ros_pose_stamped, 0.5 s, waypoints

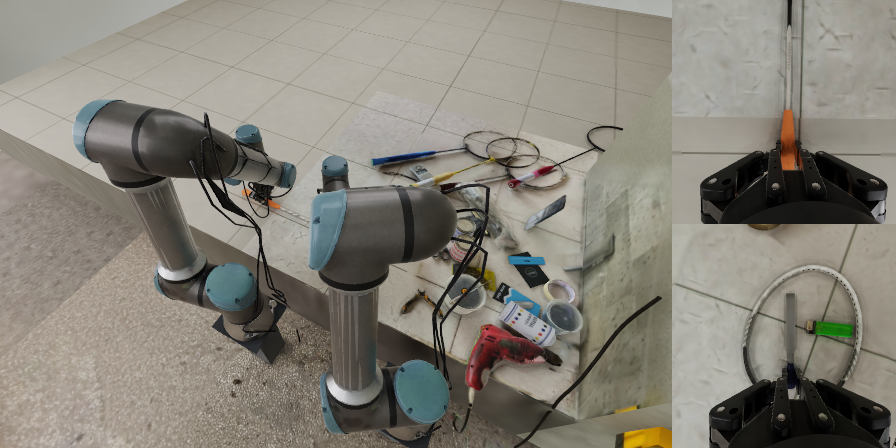R 396 169 20, 0 0 -100, -94 -33 0, 15. L 396 470 22, 0 0 -100, -100 0 0, 24. Camera -198 -158 946, 53 29 -79, 48 -88 0
right_pose: {position: {x: 0.3963, y: 0.1689, z: 0.0202}, orientation: {x: -0.815, y: 0.580, z: 0.001, w: 0.001}}
right_gripper: {position: 0.0154}
left_pose: {position: {x: 0.3960, y: 0.4705, z: 0.0222}, orientation: {x: -0.707, y: 0.707, z: -0.003, w: 0.001}}
left_gripper: {position: 0.0241}

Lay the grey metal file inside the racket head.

right_pose: {position: {x: 0.3963, y: 0.1688, z: 0.0252}, orientation: {x: -0.814, y: 0.580, z: 0.001, w: 0.001}}
right_gripper: {position: 0.0336}
left_pose: {position: {x: 0.3959, y: 0.4702, z: 0.0213}, orientation: {x: -0.708, y: 0.706, z: -0.001, w: 0.001}}
left_gripper: {position: 0.0558}
